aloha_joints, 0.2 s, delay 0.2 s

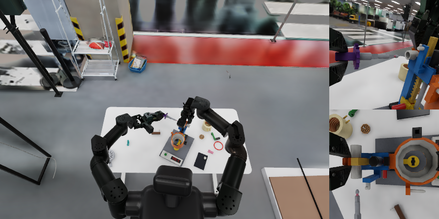R joints -97 -27 95 -69 7 -21 83, 574 -129 239, 12 -6 -99, 46 89 0, 15. L joints -73 37 -89 -61 -7 -30 -6, 649 42 210, 50 -79 -35, -37 17 -91, 16. Camera -109 45 1399, 56 -1 -83, 2 -100 2
[-1.281, 0.653, -1.545, -1.066, -0.126, -0.525, -0.097, 0.17, -1.693, -0.478, 1.653, -1.202, 0.126, -0.361, 1.442, 0.15]

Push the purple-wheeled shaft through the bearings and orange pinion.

[-1.276, 0.650, -1.544, -1.103, -0.138, -0.496, -0.077, 0.00, -1.693, -0.478, 1.653, -1.202, 0.126, -0.361, 1.442, 0.00]
